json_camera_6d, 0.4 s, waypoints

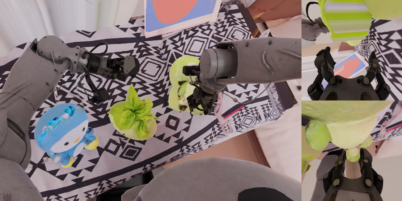R 164 30 817, -11 52 85, 98 -7 17, 40. L -61 -86 751, 90 19 40, -43 20 88, 106. Camera 856, 26 -23 -94
{"right": {"position": [0.164, 0.030, 0.817], "rotation": [-0.147, -0.851, 0.505, 0.983, -0.070, 0.168], "gripper": 0.040}, "left": {"position": [-0.061, -0.086, 0.751], "rotation": [-0.084, 0.960, -0.265, -0.434, 0.205, 0.877], "gripper": 0.106}}

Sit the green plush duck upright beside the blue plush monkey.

{"right": {"position": [0.166, 0.064, 0.822], "rotation": [-0.101, -0.951, 0.294, 0.985, -0.052, 0.167], "gripper": 0.000}, "left": {"position": [-0.061, -0.086, 0.751], "rotation": [-0.083, 0.961, -0.265, -0.434, 0.205, 0.877], "gripper": 0.106}}
